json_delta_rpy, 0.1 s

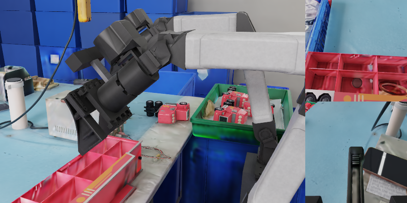R 503 -171 237, 76 30 -58, 36 -93 -1, 24. L 337 234 226, 75 1 -66, 2 -100 0, 74. Camera 20 752 507, 33 -89 -31, -94 -35 0

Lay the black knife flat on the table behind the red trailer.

{"right": {"position": {"x": 5.7, "y": 25.7, "z": -0.3}, "rotation": {"roll": 0.1, "pitch": -1.0, "yaw": 3.4}, "grip": 0.11}}
